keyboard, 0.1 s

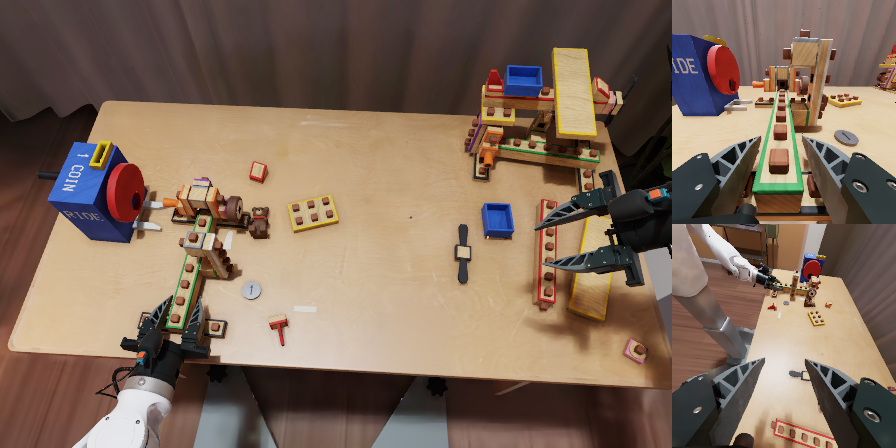R 288 557 264, -71 70 7, 0 -10 100, 49. L -279 797 259, 10 26 96, 99 -1 -10, 48. Camera 829, 0 88 47, 100 0 0

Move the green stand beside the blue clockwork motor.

L> d1 f1 w2 x3
